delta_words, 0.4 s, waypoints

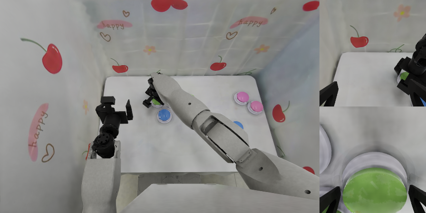R -24 872 426, 0 100 0, -77 0 64, 89. L -185 606 281, 0 39 92, 100 -1 1, 89. Base. Head 0 66. Camera 901, -1 92 40, 100 1 0

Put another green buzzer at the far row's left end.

R left 7 up 1 near 2 tipaway 0 open 1 L tipaway 0 close 1
